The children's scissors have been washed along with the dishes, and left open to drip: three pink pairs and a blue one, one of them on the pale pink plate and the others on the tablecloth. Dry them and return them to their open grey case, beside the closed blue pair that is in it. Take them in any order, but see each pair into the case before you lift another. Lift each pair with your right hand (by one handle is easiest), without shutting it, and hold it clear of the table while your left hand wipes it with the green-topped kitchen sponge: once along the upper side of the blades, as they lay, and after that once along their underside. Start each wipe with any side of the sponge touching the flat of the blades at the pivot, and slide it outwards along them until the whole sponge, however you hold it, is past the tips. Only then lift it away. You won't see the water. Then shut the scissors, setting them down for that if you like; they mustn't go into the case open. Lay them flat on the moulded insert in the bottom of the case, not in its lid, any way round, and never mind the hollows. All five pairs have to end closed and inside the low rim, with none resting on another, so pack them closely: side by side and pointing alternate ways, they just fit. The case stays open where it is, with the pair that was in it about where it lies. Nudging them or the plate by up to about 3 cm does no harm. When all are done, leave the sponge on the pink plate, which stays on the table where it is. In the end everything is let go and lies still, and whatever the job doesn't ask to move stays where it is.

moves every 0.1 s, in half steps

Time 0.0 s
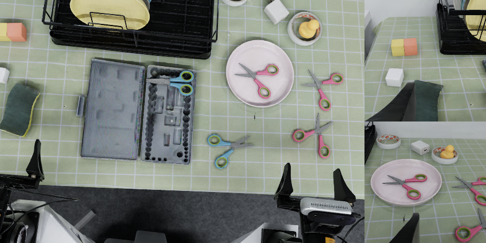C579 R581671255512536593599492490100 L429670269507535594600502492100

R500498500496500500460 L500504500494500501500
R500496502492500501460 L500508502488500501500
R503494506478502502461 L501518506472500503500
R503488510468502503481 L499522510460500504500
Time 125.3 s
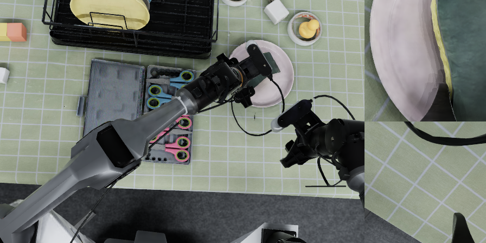C579 R582692267501600499580500561037 L558713314539589524547504412053

L512502501
L510502499
L508502497
L508502499
L508502497
L508502497
L508502497
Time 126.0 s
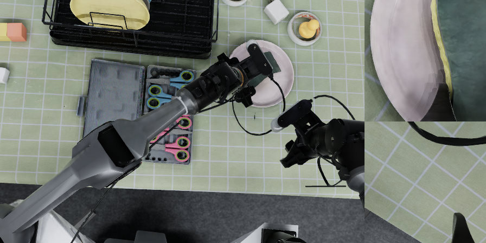C579 R582692267501600499580500561037 L558713314539589525547504412053

L508502497
L506502497
L506502499
L504502500
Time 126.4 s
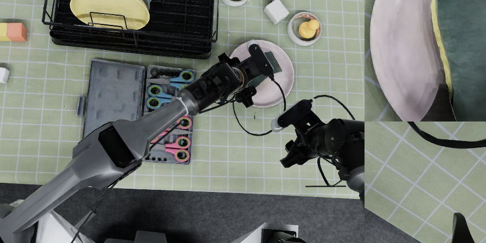C579 R582692267501600499580500561037 L559713314540588526547504412053

hold
hold
hold
L500502498500500500528
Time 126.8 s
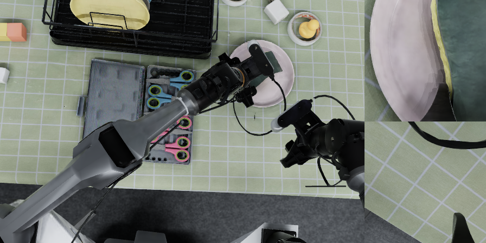C579 R582692267501600499580500561037 L559713314540588526547504412055

L500502498500500500528
L500502498500500502523
L498504496
L496504496
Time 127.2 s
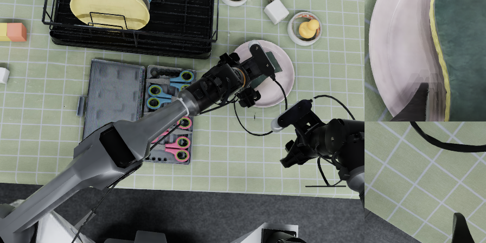C579 R582692267501600499580500561037 L560712314541587526547504412080

L494504497
L494502497
L494502497
L494504499
L492492497
L491480495
L481456490
L477430486
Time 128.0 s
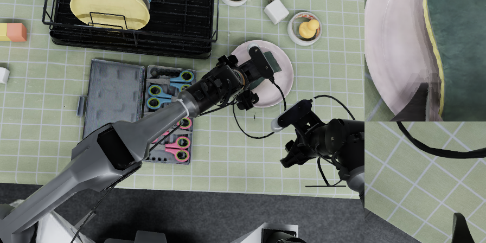C579 R582692267501600499580500561037 L557712312537590524547504412080

L460410480
L451394475503500494500
L454392476507500489500
L462396482509500485500
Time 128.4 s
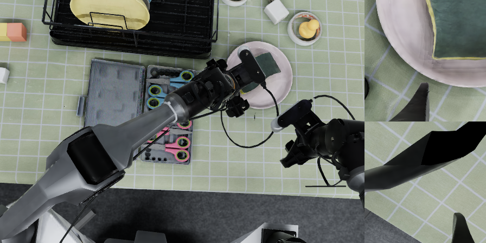C579 R582692267501600499580500561037 L547702305534592522546504411080

L477416492509500485500
L488432499509498487500
L501448508509498487500
L507458511507498487500
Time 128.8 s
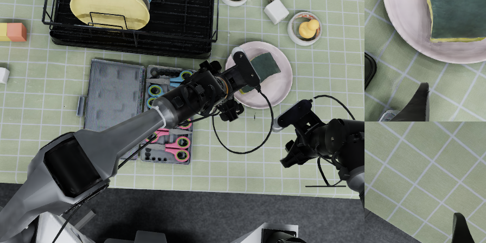C579 R582692267501600499580500561037 L543696302535591522546504411080

L511460515507498487500
L512460517507498487500
L512460517507498487500
L512460517507498487500
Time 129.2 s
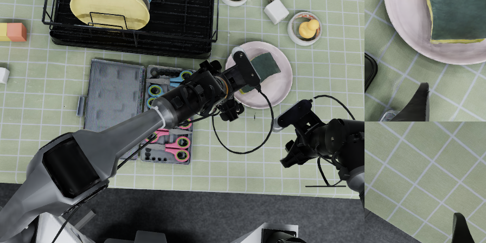C579 R582692267501600499580500561037 L544695303536590523546504411080

L510466515507498489500
L507478511503498492500
L503490508
L500498504
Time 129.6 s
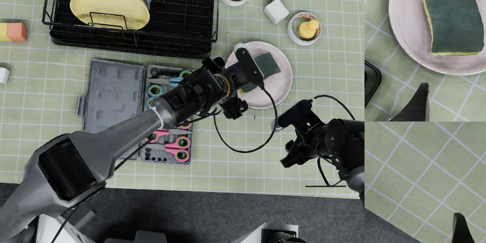C579 R582692267501600499580500561037 L546691303540588525547504412080

hold
hold
hold
hold
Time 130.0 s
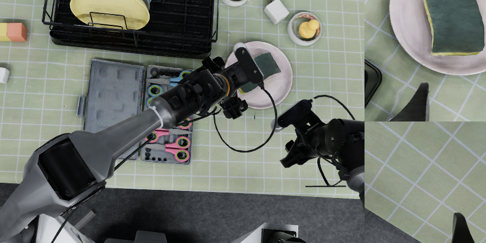C579 R582692267501600499580500561037 L545691303540588525547504412080

hold
hold
hold
hold
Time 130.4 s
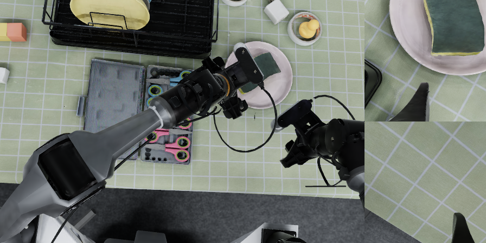C579 R582692267501600499580500561037 L545691303540588525547504412080

hold
hold
hold
hold
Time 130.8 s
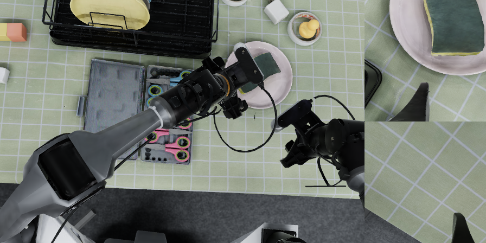C579 R582692267501600499580500561037 L545691303540588525547504412080

done
